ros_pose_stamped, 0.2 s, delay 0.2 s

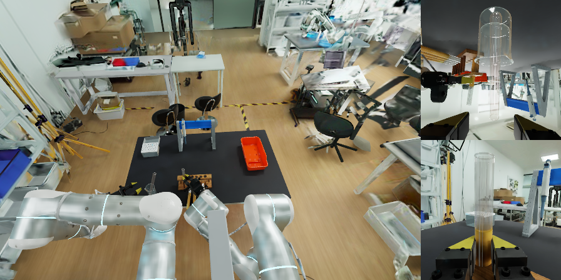R 640 158 105, 78 63 -1, 63 -78 0, 18. L 553 446 160, 57 -81 -14, 82 57 0, 44. Camera -112 23 1243, 69 -5 -72, -8 -100 -1
right_pose: {position: {x: 0.6403, y: 0.1578, z: 0.1048}, orientation: {x: -0.669, y: -0.236, z: -0.665, w: 0.233}}
right_gripper: {position: 0.0177}
left_pose: {position: {x: 0.5528, y: 0.4456, z: 0.1599}, orientation: {x: 0.350, y: 0.669, z: -0.303, w: 0.582}}
left_gripper: {position: 0.0443}

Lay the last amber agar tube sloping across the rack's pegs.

right_pose: {position: {x: 0.6397, y: 0.1589, z: 0.1393}, orientation: {x: -0.667, y: -0.237, z: -0.666, w: 0.236}}
right_gripper: {position: 0.0000}
left_pose: {position: {x: 0.5527, y: 0.4455, z: 0.1597}, orientation: {x: 0.350, y: 0.669, z: -0.303, w: 0.582}}
left_gripper: {position: 0.0452}
